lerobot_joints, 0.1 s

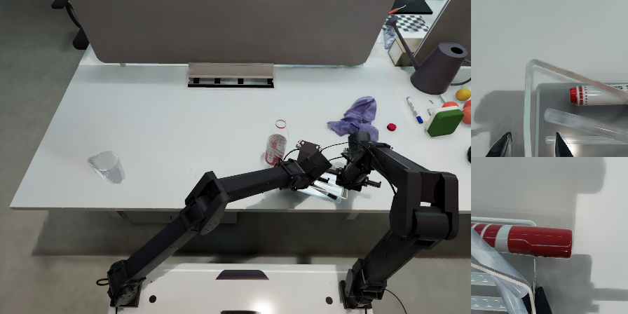R joints -5 97 59 -41 3 15, 322 -340 17, 15 -6 -99, -34 -94 1, 2. L joints -60 149 129 -33 -28 -29, 382 -204 25, 64 -23 -73, -36 -93 -2, 30. Camera -123 20 841, 56 0 -83, 1 -100 1
{"right_j1.pos": -4.5, "right_j2.pos": 96.6, "right_j3.pos": 59.0, "right_j4.pos": -41.5, "right_j5.pos": 2.9, "right_j6.pos": 14.9, "right_grip.pos": 3, "left_j1.pos": -60.3, "left_j2.pos": 149.3, "left_j3.pos": 129.4, "left_j4.pos": -32.8, "left_j5.pos": -28.0, "left_j6.pos": -28.8, "left_grip.pos": 34}

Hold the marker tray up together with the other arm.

{"right_j1.pos": -4.5, "right_j2.pos": 96.6, "right_j3.pos": 59.0, "right_j4.pos": -41.5, "right_j5.pos": 3.0, "right_j6.pos": 14.9, "right_grip.pos": 0, "left_j1.pos": -60.1, "left_j2.pos": 150.3, "left_j3.pos": 129.1, "left_j4.pos": -31.1, "left_j5.pos": -27.9, "left_j6.pos": -28.3, "left_grip.pos": 33}
